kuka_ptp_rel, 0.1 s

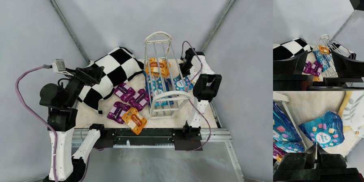R joints -3 122 111 -67 -6 2, 437 -316 103, 21 9 -97, -8 -99 -11, 4. L joints -4 38 70 -22 17 -30, 224 227 478, 92 -35 18, -40 -81 44, 90. Camera -115 17 856, 49 4 -87, 0 -100 -4

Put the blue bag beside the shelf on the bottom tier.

R: PTP_REL {A1 0.32, A2 1.20, A3 0.95, A4 2.19, A5 -0.72, A6 1.10}
R: GRIP(3.4)
